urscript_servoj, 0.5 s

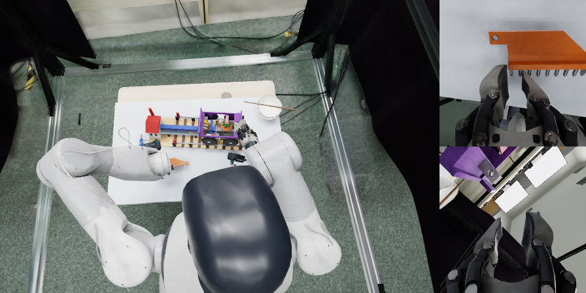R joints 41 -116 -83 -130 -58 48 62, 464 -103 201, 93 22 -30, 3 76 65, 28. L joints -23 -56 64 -119 -81 35 6, 329 235 47, 17 4 -99, 22 -98 -1, 17. Camera 9 16 1235, 33 -2 -94, -5 -100 0
servoj([0.7208, -2.0196, -1.4414, -2.2607, -1.0171, 0.8418, 1.0759]) # right
rq_move(199) # right
servoj([-0.4009, -0.9804, 1.1101, -2.0834, -1.4053, 0.6054, 0.1066]) # left
rq_move(221) # left

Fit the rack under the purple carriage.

rq_move(198) # right
servoj([-0.4841, -0.9808, 1.1325, -2.1049, -1.3206, 0.5876, -0.0012]) # left
rq_move(255) # left
